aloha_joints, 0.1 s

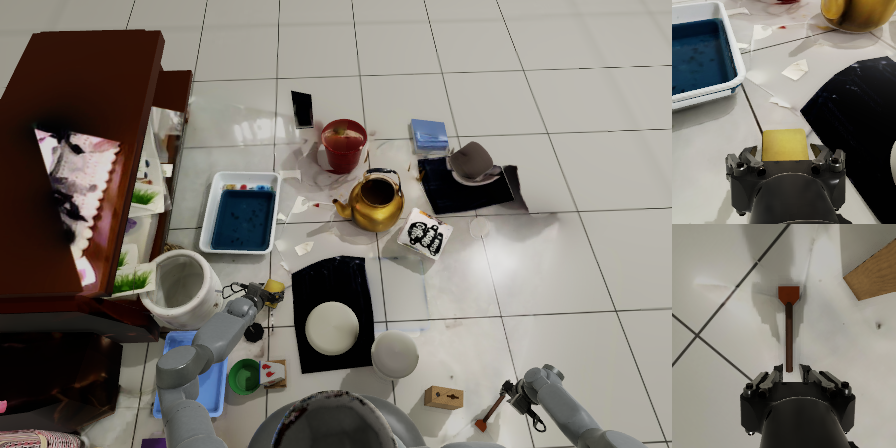R joints -64 18 -17 71 -52 25 -23, 194 -576 45, 0 0 -100, 73 68 0, 24. L joints 16 -63 58 -38 -73 8 4, 621 222 29, 56 -23 -79, -38 -93 0, 83. Camera 66 -1 1542, 48 -2 -88, -4 -100 0
[0.286, -1.091, 1.015, -0.669, -1.266, 0.133, 0.073, 0.86, -1.116, 0.308, -0.304, 1.248, -0.899, 0.433, -0.399, 0.25]

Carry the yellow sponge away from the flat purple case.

[0.288, -1.091, 1.013, -0.668, -1.267, 0.126, 0.079, 0.96, -1.116, 0.308, -0.304, 1.248, -0.899, 0.433, -0.399, 0.25]
